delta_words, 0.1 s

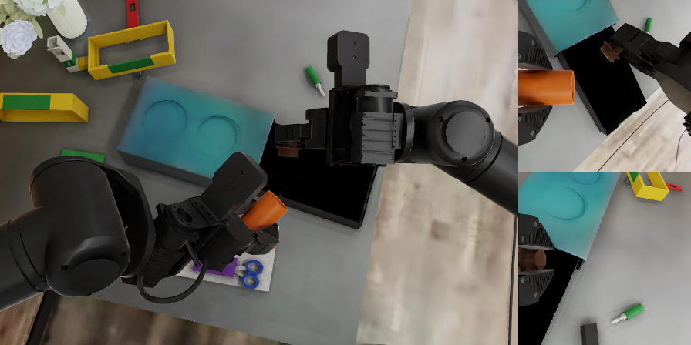R 54 789 325, -37 88 30, 93 35 10, 26. L -2 756 176, 37 87 32, 65 0 -76, 43. Camera 901, 0 95 31, 100 0 0

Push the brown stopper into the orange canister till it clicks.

R right 7 up 34 near 24 tipaway 3 cw 13 tipleft 12 close 13 L right 11 down 2 away 29 tipnear 1 ccw 12 tipleft 1 close 12
